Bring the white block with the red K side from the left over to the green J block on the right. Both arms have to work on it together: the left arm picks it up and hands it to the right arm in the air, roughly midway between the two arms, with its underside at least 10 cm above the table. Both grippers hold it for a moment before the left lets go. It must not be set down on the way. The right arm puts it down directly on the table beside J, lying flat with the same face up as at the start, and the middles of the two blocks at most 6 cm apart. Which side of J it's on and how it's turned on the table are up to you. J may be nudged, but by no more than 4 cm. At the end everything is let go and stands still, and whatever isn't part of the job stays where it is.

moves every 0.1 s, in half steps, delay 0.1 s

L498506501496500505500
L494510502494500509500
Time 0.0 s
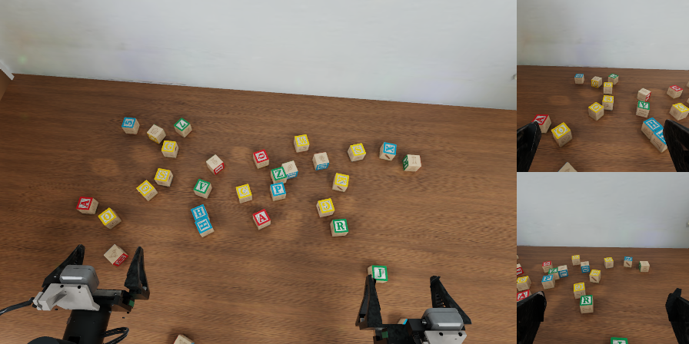C565 R556637266502506600600502498104 L435643281506512599600498494105

L488522504485502520500
L481532504478502528500
L481536504472508534500
L482524503475514537500
L481516501476518539487
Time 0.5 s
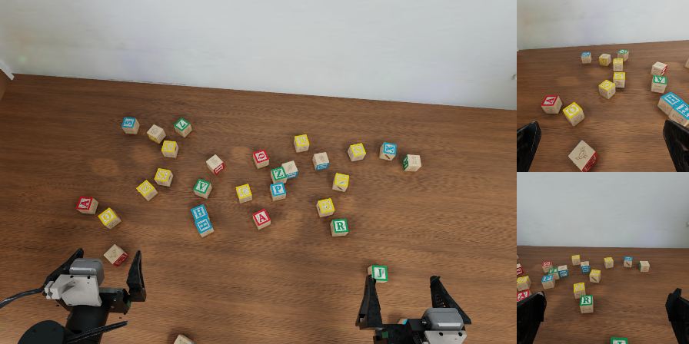C565 R556637266502506600600502498104 L430653281502530596600509495105

L481512501476524539487
L478514500473528535480
L477516499472534534486
L476516497477540526475
L477510499483542521481
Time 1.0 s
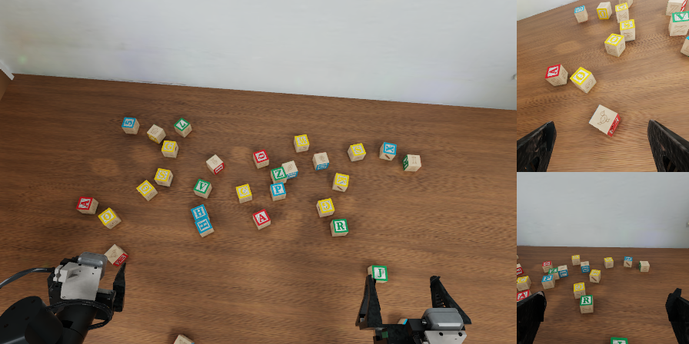C565 R556637266502506600600502498104 L423665278502555583596523483074

L487498502491540516491
L492488506501538512490
L488482508507534507491
L486482507508530504500
L488480508509526503500
